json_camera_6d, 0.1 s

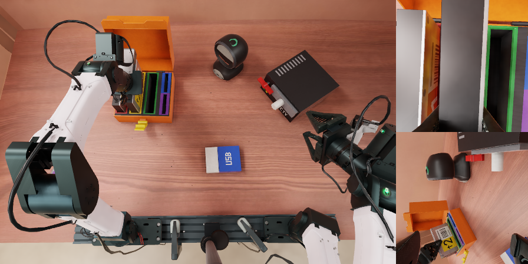R 283 -16 605, -37 -57 73, 24 70 67, 72. L -207 -146 746, 1 -10 99, 100 2 -1, 26. Camera 787, -2 -31 -95
{"right": {"position": [0.283, -0.016, 0.605], "rotation": [0.896, -0.428, 0.122, 0.243, 0.701, 0.671], "gripper": 0.072}, "left": {"position": [-0.207, -0.146, 0.746], "rotation": [0.016, -0.994, -0.104, 1.000, 0.017, -0.007], "gripper": 0.026}}

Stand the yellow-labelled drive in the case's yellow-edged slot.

{"right": {"position": [0.283, -0.016, 0.605], "rotation": [0.896, -0.428, 0.120, 0.244, 0.701, 0.670], "gripper": 0.072}, "left": {"position": [-0.205, -0.148, 0.748], "rotation": [0.016, -0.995, -0.102, 0.999, 0.019, -0.030], "gripper": 0.000}}
